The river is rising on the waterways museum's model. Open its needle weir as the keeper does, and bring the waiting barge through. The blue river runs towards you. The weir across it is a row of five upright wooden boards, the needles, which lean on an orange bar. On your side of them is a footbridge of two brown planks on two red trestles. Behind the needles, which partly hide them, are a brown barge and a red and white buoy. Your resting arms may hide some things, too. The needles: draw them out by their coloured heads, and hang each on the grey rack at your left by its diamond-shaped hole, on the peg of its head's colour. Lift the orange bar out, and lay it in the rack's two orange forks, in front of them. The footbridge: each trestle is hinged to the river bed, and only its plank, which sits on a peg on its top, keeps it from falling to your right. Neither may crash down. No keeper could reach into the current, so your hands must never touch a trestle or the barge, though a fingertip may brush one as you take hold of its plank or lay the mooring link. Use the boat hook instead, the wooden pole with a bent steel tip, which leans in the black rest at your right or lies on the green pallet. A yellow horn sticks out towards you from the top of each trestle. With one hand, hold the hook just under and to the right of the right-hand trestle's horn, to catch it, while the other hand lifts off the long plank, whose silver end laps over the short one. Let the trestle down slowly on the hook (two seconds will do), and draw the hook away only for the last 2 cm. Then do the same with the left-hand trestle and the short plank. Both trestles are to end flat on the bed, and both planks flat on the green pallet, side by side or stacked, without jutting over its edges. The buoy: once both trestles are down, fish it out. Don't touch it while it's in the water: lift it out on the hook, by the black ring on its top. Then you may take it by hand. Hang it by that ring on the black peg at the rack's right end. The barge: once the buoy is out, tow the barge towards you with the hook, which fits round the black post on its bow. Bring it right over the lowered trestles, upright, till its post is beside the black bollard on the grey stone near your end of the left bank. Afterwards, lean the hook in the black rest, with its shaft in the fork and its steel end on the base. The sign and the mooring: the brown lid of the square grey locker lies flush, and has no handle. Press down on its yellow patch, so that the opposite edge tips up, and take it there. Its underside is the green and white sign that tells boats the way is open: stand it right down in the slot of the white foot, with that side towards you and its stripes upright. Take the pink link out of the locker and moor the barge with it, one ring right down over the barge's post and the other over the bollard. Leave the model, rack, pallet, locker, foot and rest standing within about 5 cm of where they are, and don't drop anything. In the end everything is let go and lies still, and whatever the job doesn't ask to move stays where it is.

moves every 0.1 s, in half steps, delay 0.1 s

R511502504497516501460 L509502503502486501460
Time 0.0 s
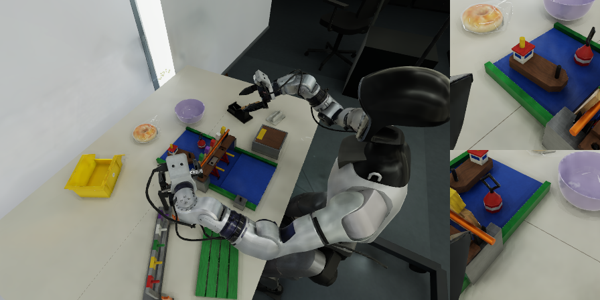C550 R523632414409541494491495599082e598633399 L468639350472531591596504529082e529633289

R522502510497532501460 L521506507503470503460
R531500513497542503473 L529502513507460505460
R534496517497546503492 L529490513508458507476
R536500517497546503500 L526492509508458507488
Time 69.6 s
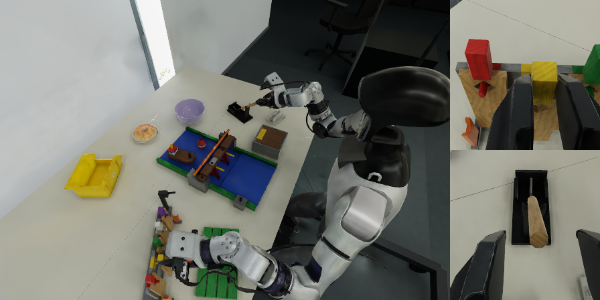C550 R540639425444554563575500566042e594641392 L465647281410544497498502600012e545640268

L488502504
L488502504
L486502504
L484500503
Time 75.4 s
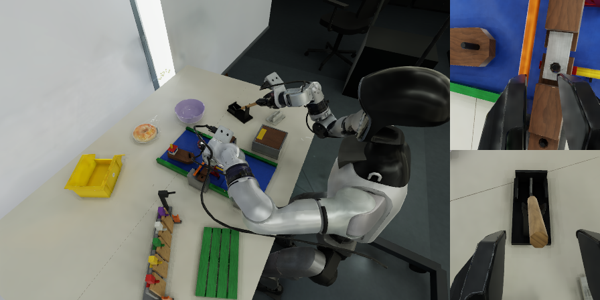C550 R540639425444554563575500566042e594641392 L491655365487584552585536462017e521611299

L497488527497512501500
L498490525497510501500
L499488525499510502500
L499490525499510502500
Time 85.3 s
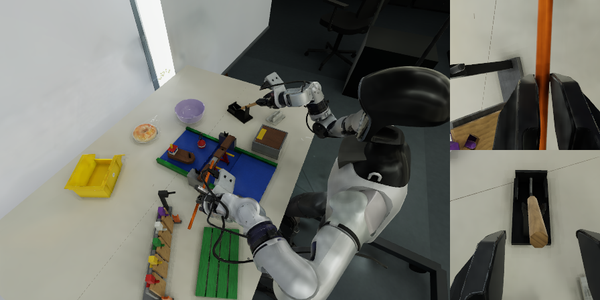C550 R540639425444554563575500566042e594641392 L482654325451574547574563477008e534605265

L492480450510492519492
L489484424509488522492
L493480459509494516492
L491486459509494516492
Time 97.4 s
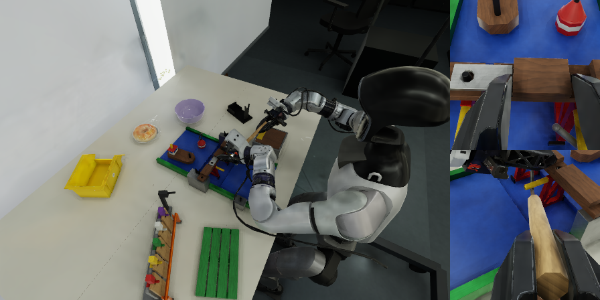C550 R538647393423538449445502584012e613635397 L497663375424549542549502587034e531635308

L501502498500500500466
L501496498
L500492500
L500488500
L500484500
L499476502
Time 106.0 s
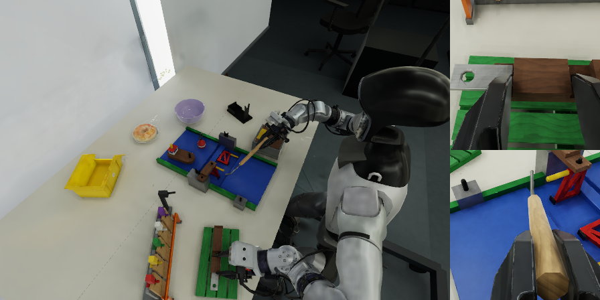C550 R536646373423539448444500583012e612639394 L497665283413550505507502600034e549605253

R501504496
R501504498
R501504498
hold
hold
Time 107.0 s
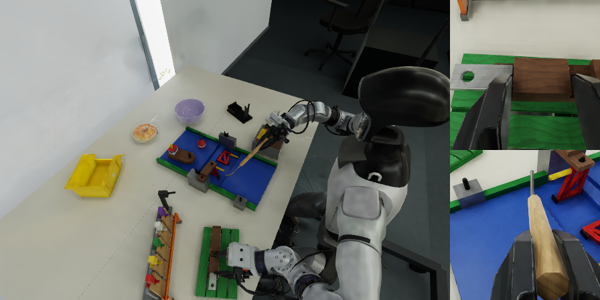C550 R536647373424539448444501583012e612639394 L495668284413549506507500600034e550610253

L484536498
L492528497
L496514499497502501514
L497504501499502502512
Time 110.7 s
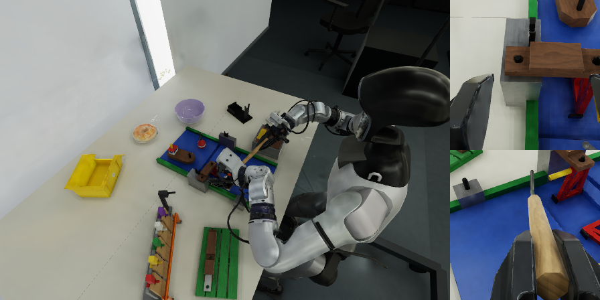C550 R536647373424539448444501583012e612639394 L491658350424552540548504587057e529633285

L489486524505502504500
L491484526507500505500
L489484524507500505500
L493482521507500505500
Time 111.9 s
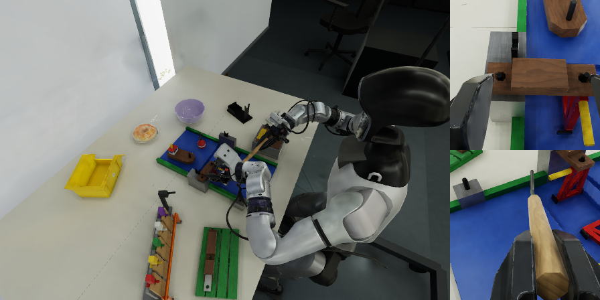C550 R536647373424539448444501583012e612639394 L490658355424550541549504587057e529633289

L499494502
hold
hold
hold
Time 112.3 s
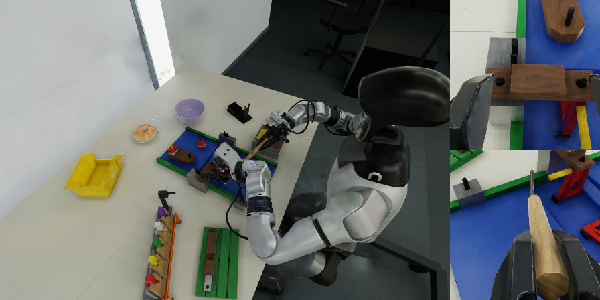C550 R536647373424539448444501583012e612639394 L489657355424550541549503587057e529633289

R492502504 L490518505
R485504507 L480534510
R479506512499500502490 L481536506
R479506512 L490534499
R473504516 L497526497
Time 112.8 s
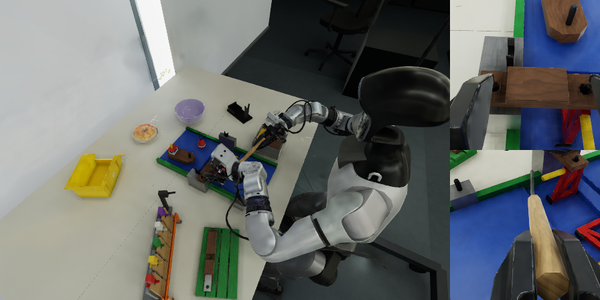C550 R533648375423538449445501583012e610639394 L487661357424550541549502587057e529634290

R466500518 L499524497
R474496514 L501518498
R487492508 L501512498
R495492502 L501508498
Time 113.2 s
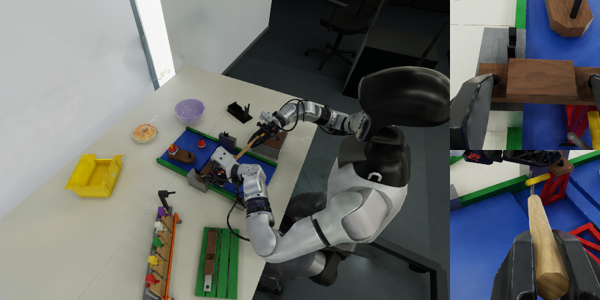C550 R529648377423538449445501583012e606639395 L487663357423549541548502587057e530635290

R497494501 L501508496
R497496501 L501508496
R499496502 L501508496
R499496502 L501506498500502500460
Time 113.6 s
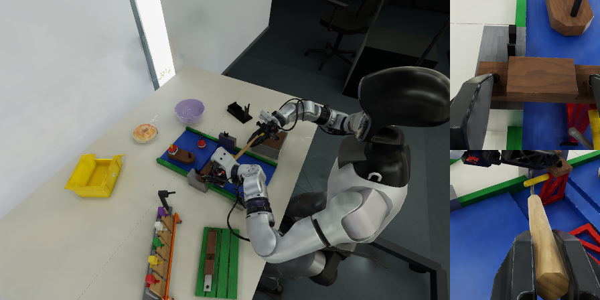C550 R529648377423538449445501583012e606639395 L487663357424550541549502587057e530636290

R497496501 L501504498500500500460
R497496501 L501504498500500500460
L501504498498500499460
L503504499498500499460
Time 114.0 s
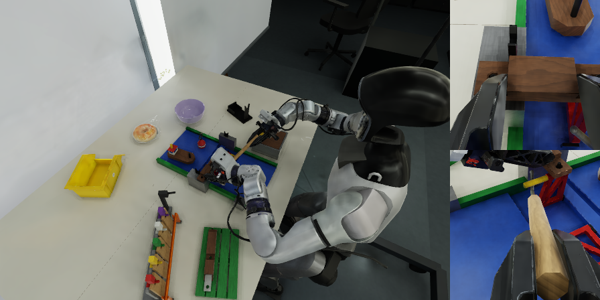C550 R529647377423538449445500583012e606639395 L487663357423549542549502587040e530636290

L503504499499500497460
L502498501
L502494501
L500488500
L500484500
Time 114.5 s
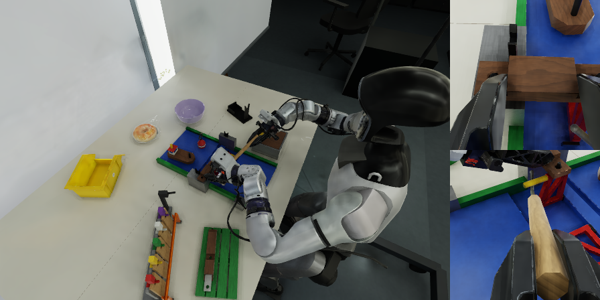C550 R529647377423538449445500583012e606639395 L487663356424550541549503587040e530635290

L499476502
L499470502
L497466503
L497468503
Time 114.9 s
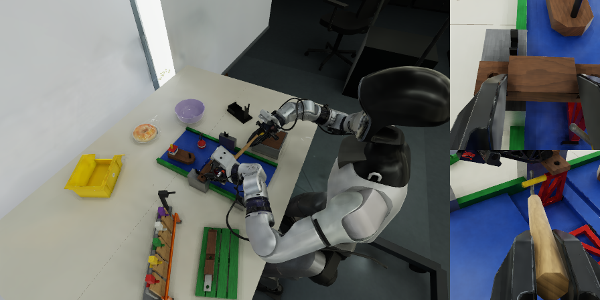C550 R529647377423538449445500583012e606639395 L487661356424551541549503587040e529634290

L497470503
L497470503
L497472503
L495478502
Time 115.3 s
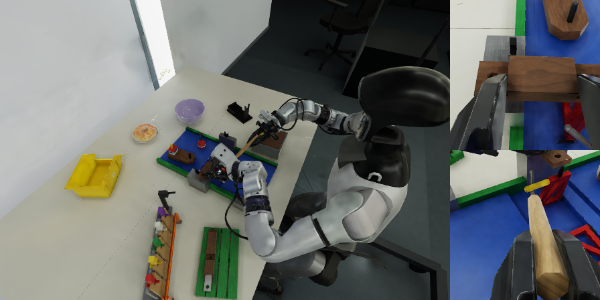C550 R529647377423538449445500583012e606639395 L488659356425552541549503587040e529633290

L495482502
L495484502
L495484502
L494484504
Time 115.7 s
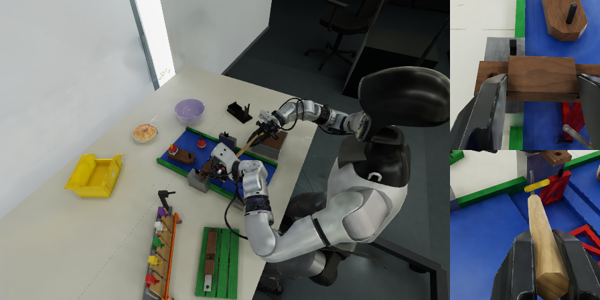C550 R529647377423538449445500583012e606639395 L488658356425552541549503587040e528633290

L495488502
L497494501
hold
hold
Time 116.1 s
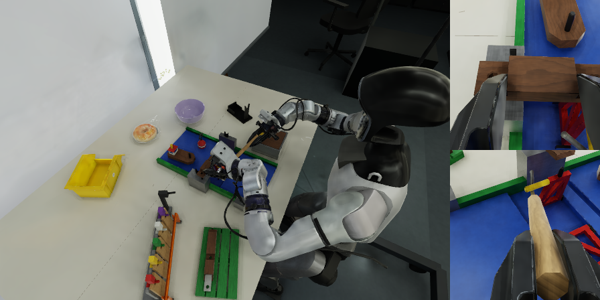C550 R529647377423538449445500583012e606639395 L487657356424550541549502587040e528632289

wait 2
R503498503 L504496472
R505496504501500498490 L510494442
R504496506501500496490 L515494427
R505500504 L524492432
R504502506 L524492432
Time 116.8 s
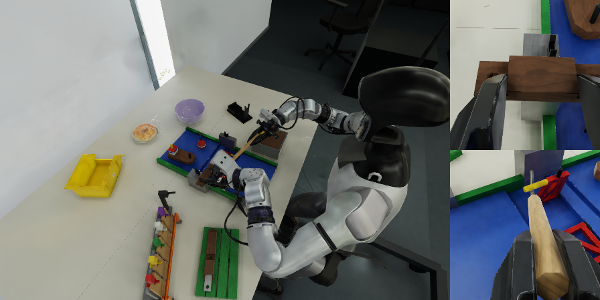C550 R529647378424540449445500583012e606638396 L488656344423550540548503588040e531631279

R504502506499498497490 L523494434
R504504508 L528496434504494501490
R506506508501500496490 L530500432504486501490
R504504508 L528500434504484501490
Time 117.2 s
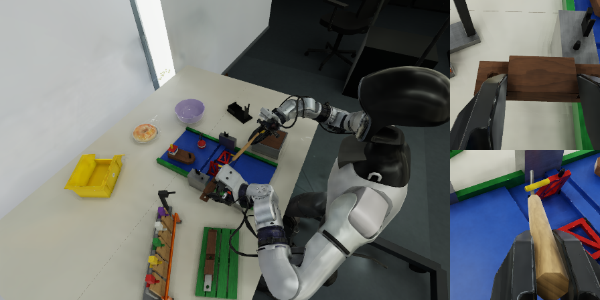C550 R530647379424541449444500583012e606637396 L493656331422551538545502589040e536627267

R505504510 L527500431503480503490
R503506510501500496490 L532504429501478503490
R505508510 L532506433501476503490
R503510510 L530504432501476503490
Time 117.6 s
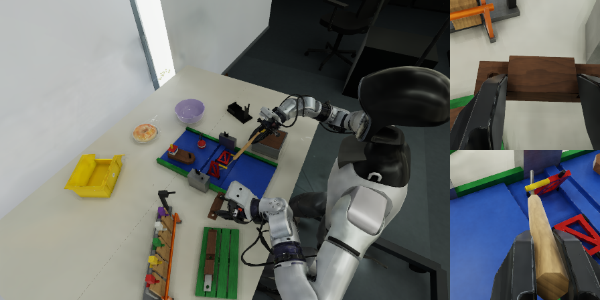C550 R530647380425542449444500583012e606637397 L497658320419551529534502594040e542625260

R504510508501500496490 L532508429503476503490
R504512508 L531508430501478503490
R504514508 L530508432502476505490
R504514506501500496490 L529510430501476504490
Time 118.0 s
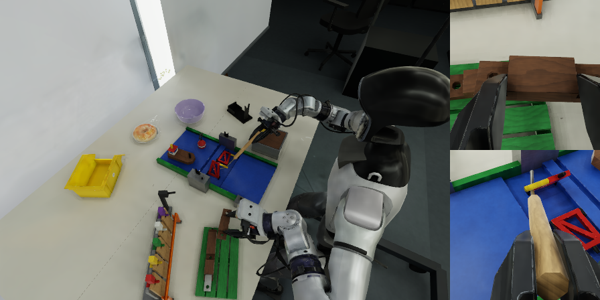C550 R531648382425543449444500583012e607636397 L503660307415550516520502598040e550622254

R504514506 L528514434501476503490
R505514504 L516522436499488502490
R505514504499500496490 L508534435
R503514503 L502542435e533470484
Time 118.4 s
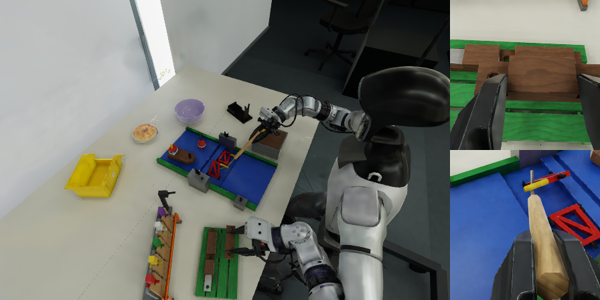C550 R531649383426544450444500583012e607636397 L507664293413549505507502600040e556619250

R503516503502500494490 L501526462e522490491
R503516503 L502512484
R501514503 L506508494
R501512503 L511510493
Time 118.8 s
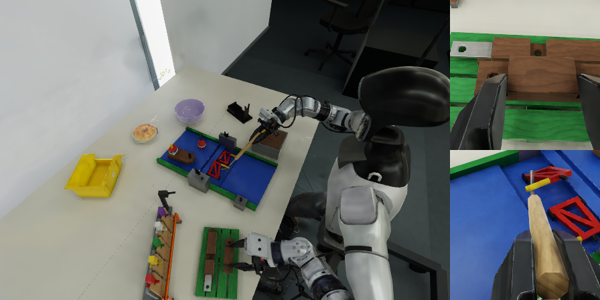C550 R531651383427546450444500583012e607636397 L505665289412547506507501600040e559616249

R502510501 L511512493
R501508498499500497490 L511512493
R506508496 L508510494
R511508493 L508508496
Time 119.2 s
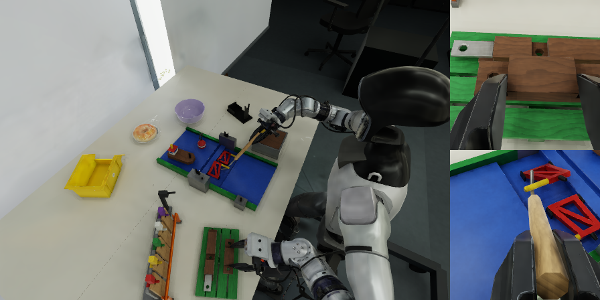C550 R531651383427547450444500583012e607636397 L506666288412547506508502600040e559616249

R516504491 L505506498
R520500492
R523494489
R524490487
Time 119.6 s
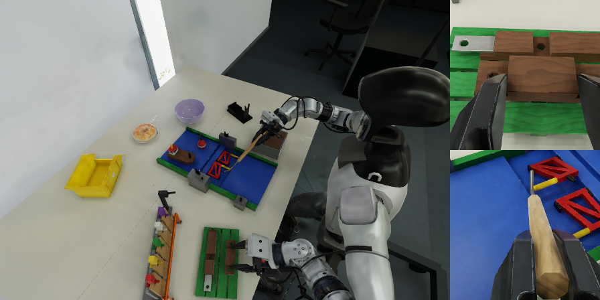C550 R535652382428548450443500583012e610636397 L506667288413548506508502600040e559616249

R520482490500510500490
R515476493500520500490
R502478501497532501490
R491484507497540501490
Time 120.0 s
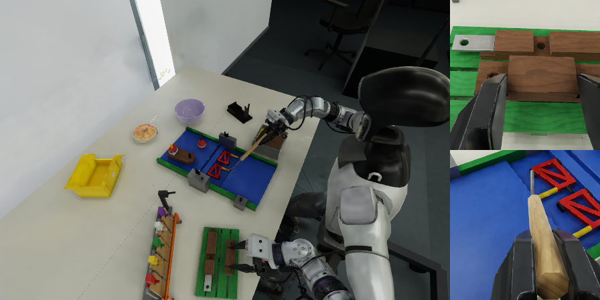C550 R537648380422547458452499588012e612637395 L506667288413548506508502600040e560616249

R483492513498546499490
R483496517499546497490
R483496517499546497490
R483498517499546497490
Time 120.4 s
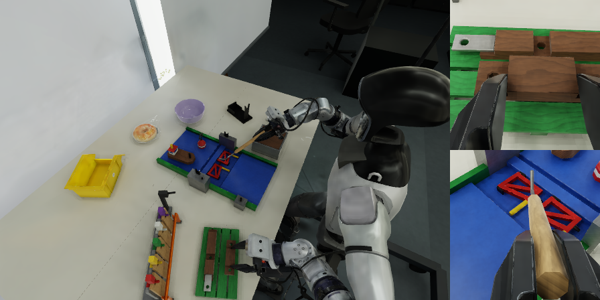C550 R533645381414545477474499597012e608642392 L506667288413548506508502600040e560616249

R484500515499546497490
R486502516501546496490
R488506515501546496490e441524445 Le490496503
R489506513501546496490e451516453 Le490496503
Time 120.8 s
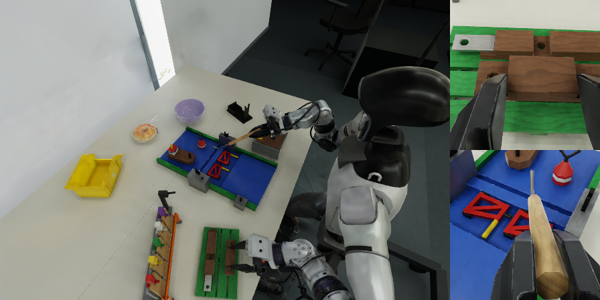C550 R529643384410543503503500600012e597648384 L507667288413548506508502600040e559616249

R482512508501530496490
R475514499499512496490
R473514499501504496490
R474510495
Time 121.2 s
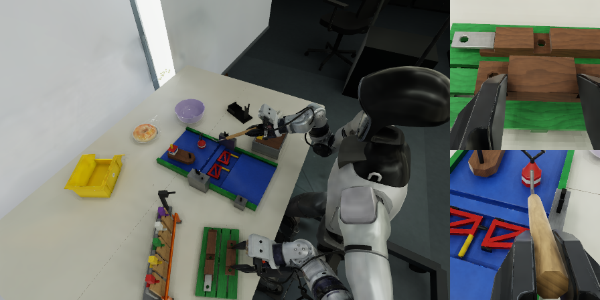C550 R526643386412543519521499598012e592649380 L507667288413549506508502600040e559615249

R480510497501502498490e501490520
R480510495e505488523
R480510491
R479508486496498499490
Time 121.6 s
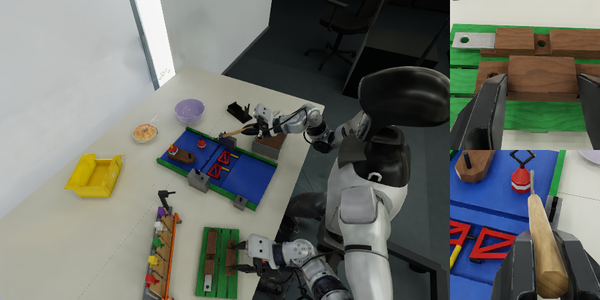C550 R523644388413543523524497597012e592648382 L507667288413549506508502600040e559615249

R484508490
R491508490
R496506492e504496506
R497504490
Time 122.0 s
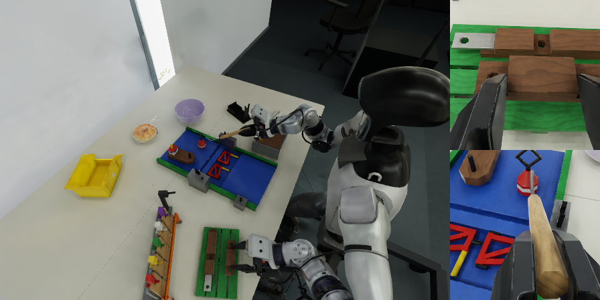C550 R520644388413544523525498597012e591647383 L507667288413549506508502600040e558615249

R498506489
R496506486
R498504493
R499502496
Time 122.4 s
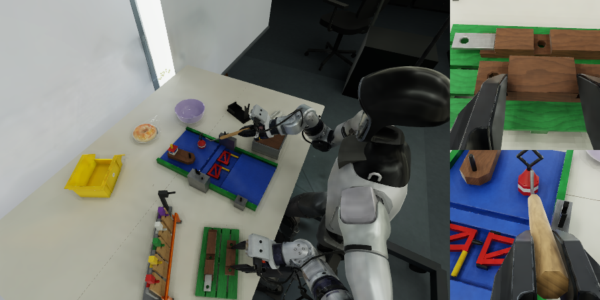C550 R520645387413544522524498597012e591647383 L507667288413549506508502600040e558615249

hold
hold
hold
hold
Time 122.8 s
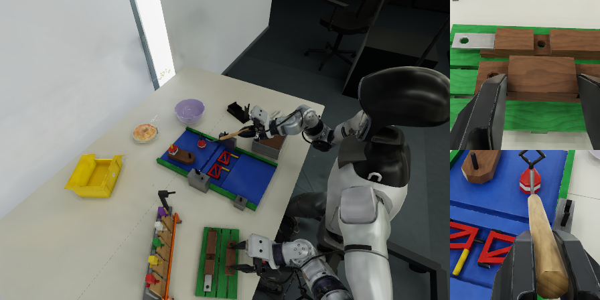C550 R520645386413544522524498597012e591647383 L507667288413549506508502600040e558615249

hold
R483492505 L487514502
R468484506500502500490 L475528504
R463484508 L474542501
R469488508 L480548497498498493490
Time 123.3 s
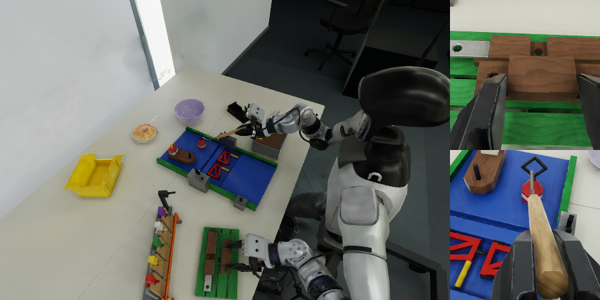C550 R517643386412543521523499597012e588645384 L503669289412547506508501600040e558618249

R472490513 L491540497498500493490
R471488511 L497534497
R478486509 L501522496499500497518
R485482505e485480514 L500510500500500500518
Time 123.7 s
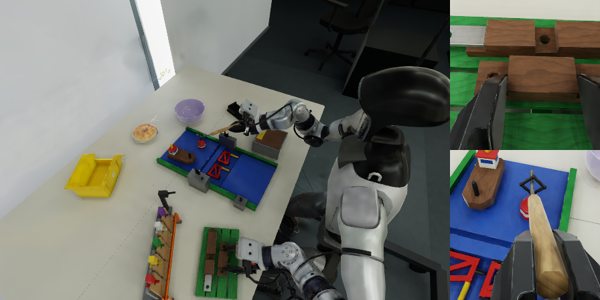C550 R511640388413544522524498597012e582642385 L501675289413549506508502600040e559623250

R494472504e486478514 L502504501500500500516
R498466499 L502504501
R499450496
R500438500
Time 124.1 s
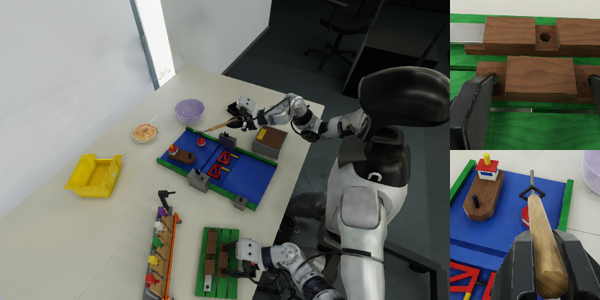C550 R510635388413544523524498597012e579637386 L501675289413548506508502600056e559624250

R496436488498492499490 L503502499
R494442476499484497490e479446524
R491454465499474496490e490444535 L501474504501500498495
R487464453498468495490 L499442508501500498495
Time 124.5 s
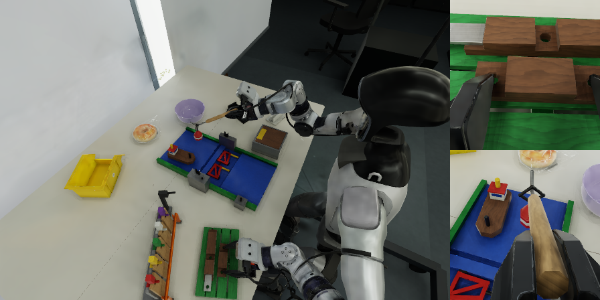C550 R509621387412543518518496598012e572629387 L502675289413549506508502600055e558622250

R484472443496466494490 L495424513
R486474450498468495490 L485432537506504508500
R485478452499468496490e496454518 L477444560509508516500
R486482457499470496490e501454520 L474456567508510520500
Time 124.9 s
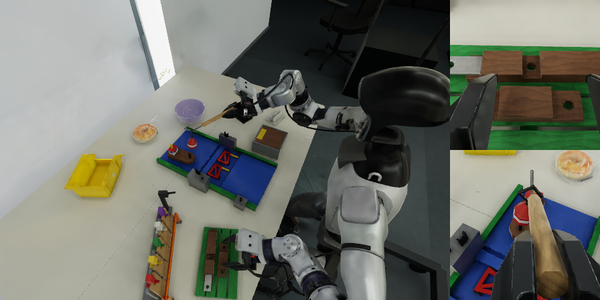C550 R506616377411546497496498600012e570621390 L499664294412546509510501599052e554618251

R483486458501472498490 L476464568502514518500
R482490449497468497490 L476470568500514517500
R483490458499472497490 L476472568500514517500
R482490462499472497490 L474476567500512517500
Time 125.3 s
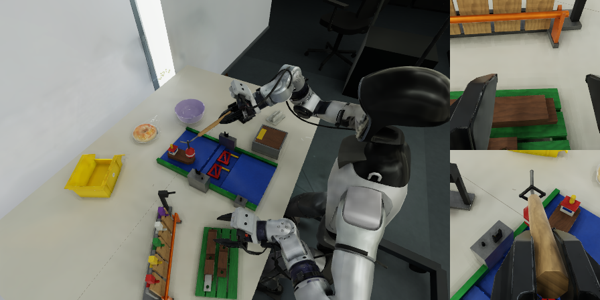C550 R504615370414548483480499598012e570615392 L495658306409537517518499598052e551625254

R481492459501472498490e499462504 L473476569500512519500
R481492464500474500490e497462501 L472476566501512520500
R487494478500484500490 L472480566501512520500
R493496491497492501490 L469480570501512522500
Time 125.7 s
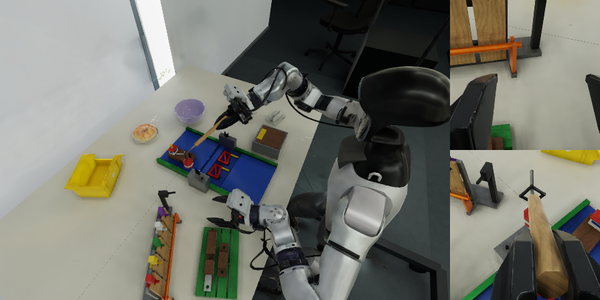C550 R502614364419550469463499593012e569610392 L490654319407528525525499597052e546633261

R495490502 L470480572501512520500
R497486503 L470482572501512522500
R496488505 L470482572503512522500
R496488505 L470482568503512520500
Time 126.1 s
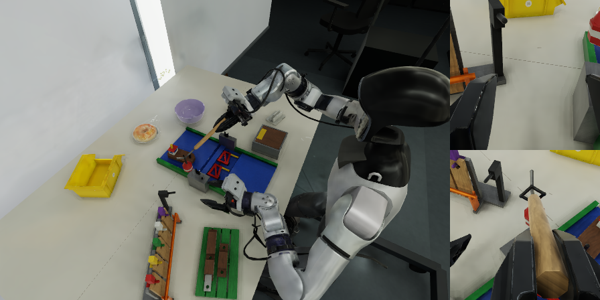C550 R501615363420550467461500592012e569609392 L485652332407518532533500594052e542639270

R497488503 L478484545503508516500
R497488501 L481486536502504511500
R499492502 L483486534504502508500
L484486539504502506500
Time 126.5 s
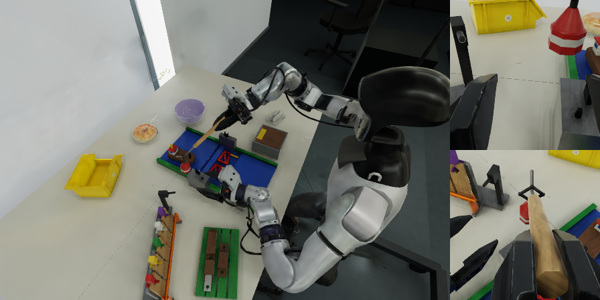C550 R501614363420549467462500592012e569609392 L482651341408512537537502593052e539641277

L485488531
L489486526
L488484521502500507500
L490484522502500507500
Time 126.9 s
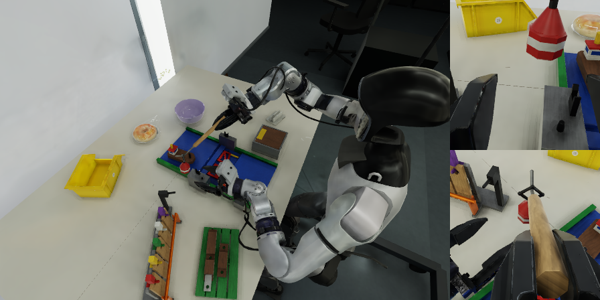C550 R501614363419549467462500592012e569609392 L480652346408512537538502593052e538643282

L491484520502500505500
L491482520504500506500
L491482518504502506500
L493480514504502506500
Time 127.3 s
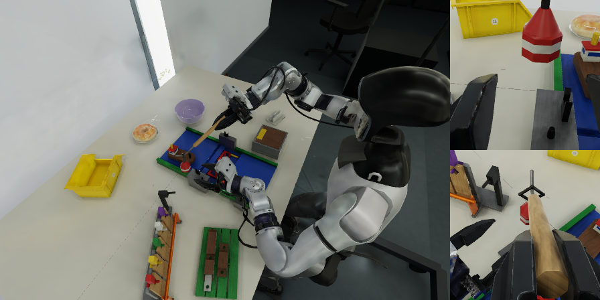C550 R501614363419549467462500592012e569609392 L479653349408511537537503593052e537643285

L495478509504500506500
L495478507504500506500
L495480507505500504500
L496478505505500504500
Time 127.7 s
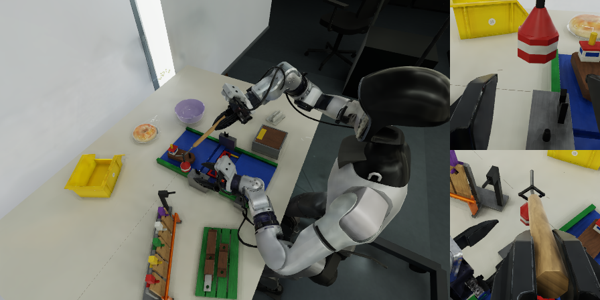C550 R501614363419549467462500592012e569609392 L479653349408511537538503593052e537643285

L496478505505500504500
L497482503
L497488501
L497494501
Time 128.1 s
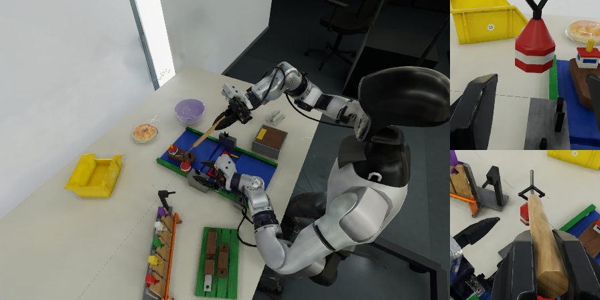C550 R501613363419549467462500592012e569609392 L479651350408509538538503592052e537643286

hold
hold
hold
hold
